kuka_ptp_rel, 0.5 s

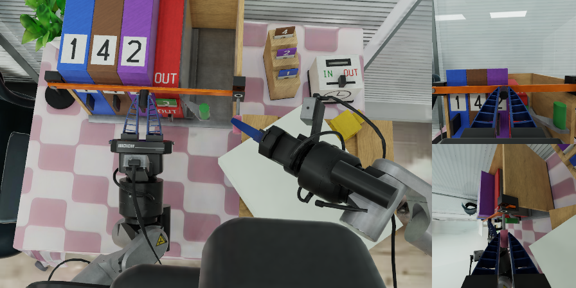R joints -18 -55 34 -136 -41 33 -8, 353 3 248, 52 75 -40, 0 -47 -88, 17. L joints 7 29 -39 -100 -118 56 -39, 399 191 229, 94 0 34, 0 -100 0, 18. Camera 96 33 1106, 25 1 -97, 5 -100 0

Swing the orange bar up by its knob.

R: GRIP(10.5)
L: PTP_REL {A1 1.64, A2 1.05, A3 1.47, A4 -6.08, A5 2.36, A6 -2.94, A7 3.86}
L: GRIP(11.3)
